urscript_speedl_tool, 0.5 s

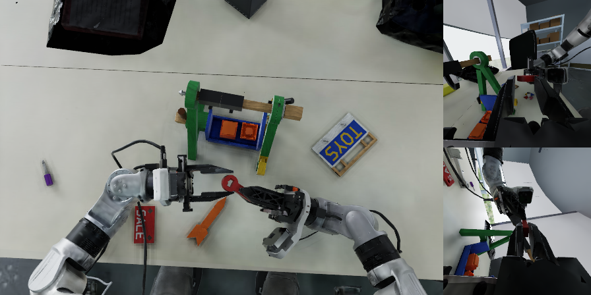R 37 687 94, -90 -37 22, 35 -93 -13, 8. L 8 675 106, 99 -17 1, 3 15 -99, 28. Camera 834, 0 97 24, 100 0 0

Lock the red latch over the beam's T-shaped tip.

speedl(in_tool([0.000, 0.001, 0.000, 0.01, 0.00, 0.00]), a=5) # right
rq_move(193) # right
speedl(in_tool([0.000, 0.000, 0.001, 0.01, 0.00, 0.00]), a=5) # left
rq_move(255) # left
